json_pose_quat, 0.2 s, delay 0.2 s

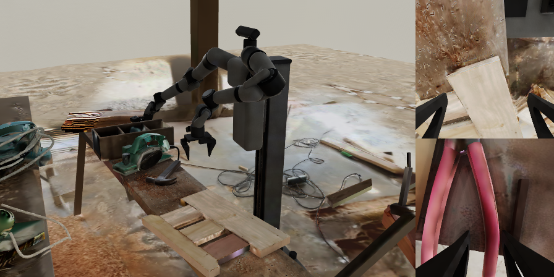R 374 -612 17, 34 6 -94, 40 -91 8, 35. L 291 181 185, -4 0 -100, -100 1 4, 89. Camera 821 1766 871, -32 -88 -34, -94 34 0
{"right": {"position": [0.374, -0.612, 0.017], "rotation": [0.005, 0.962, 0.206, 0.177], "gripper": 0.035}, "left": {"position": [0.291, 0.181, 0.185], "rotation": [0.014, 0.704, -0.710, -0.011], "gripper": 0.089}}

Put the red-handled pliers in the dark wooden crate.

{"right": {"position": [0.374, -0.610, 0.015], "rotation": [0.001, 0.962, 0.206, 0.178], "gripper": 0.027}}
